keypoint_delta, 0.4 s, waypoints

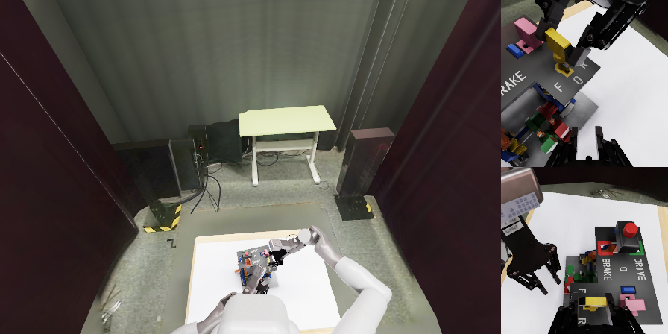R 59 1159 469, -70 70 -15, -21 0 98, 34. L 33 1239 386, 49 69 53, 80 -12 -59, 22. Camera 1386, -2 71 71, 100 3 0

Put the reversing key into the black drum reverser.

R501509502491499532505499465 L500500500496501503504500497
